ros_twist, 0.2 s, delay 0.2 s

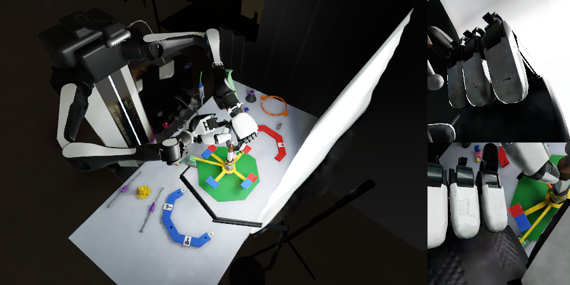R 479 125 316, 76 55 -33, 64 -64 42, 90, tips 35 125 70, 36 9 77, 23 74 8, 39 72 -5, 53 72 -17. L 523 118 230, 2 -77 -63, 100 3 0, 22, tips 31 -96 70, 31 -48 73, 20 -74 9, 32 -73 -5, 47 -73 -20. Camera 792 -290 1024, -36 40 -84, 74 67 0

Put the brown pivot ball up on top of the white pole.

right_twist: {linear: {x: 0.000, y: 0.000, z: 0.000}, angular: {x: 0.00, y: 0.00, z: 0.00}}
right_gripper: {position: 0.095}
right_thumb: {thumb_x: 0.000, thumb_y: 0.000, thumb_z: 0.000}
right_index: {index_x: 0.000, index_y: 0.000, index_z: 0.000}
right_middle: {middle_x: 0.000, middle_y: 0.000, middle_z: 0.000}
right_ring: {ring_x: 0.000, ring_y: 0.000, ring_z: 0.000}
right_little: {little_x: 0.000, little_y: 0.000, little_z: 0.000}
left_twist: {linear: {x: 0.000, y: 0.000, z: -0.022}, angular: {x: 0.00, y: 0.00, z: 0.00}}
left_gripper: {position: 0.000}
left_thumb: {thumb_x: 0.000, thumb_y: 0.000, thumb_z: 0.000}
left_index: {index_x: 0.000, index_y: 0.000, index_z: 0.000}
left_middle: {middle_x: 0.000, middle_y: 0.000, middle_z: 0.000}
left_ring: {ring_x: 0.000, ring_y: 0.000, ring_z: 0.000}
left_little: {little_x: 0.000, little_y: 0.000, little_z: 0.000}
